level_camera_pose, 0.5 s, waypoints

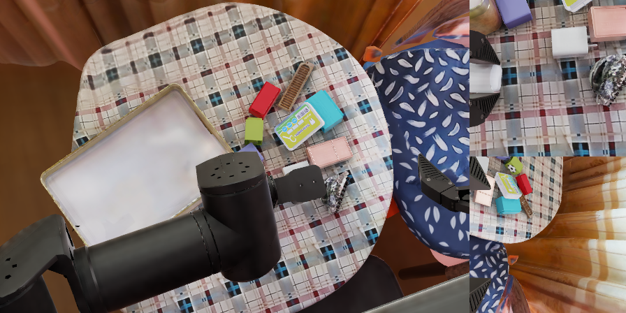R 309 774 230, -37 59 72, 89 1 46, 108. L 18 953 142, -2 100 8, 23 9 -97, 38. Camera 970, 0 97 25, 100 0 0
R577693308463559572589501546108 L504738285498600508523509403038

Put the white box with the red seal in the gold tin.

L499719286496600508537509408000
